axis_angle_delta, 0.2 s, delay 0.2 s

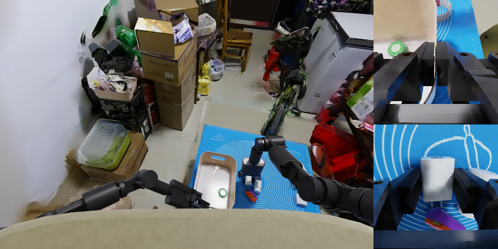R 510 -335 26, -3 -12 -99, -18 -98 13, 35. L 355 -84 113, -11 -76 -64, -97 22 -11, 3. Base. Camera 121 0 969, 64 0 -77, 0 -100 0

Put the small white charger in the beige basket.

right position: 0.1 0.1 1.9; rotation: 0.02 -0.99 -0.15 0.3; gripper: 2.8
left position: 0.0 0.0 0.0; gripper: 0.0
base: 0.0 0.0 0.0
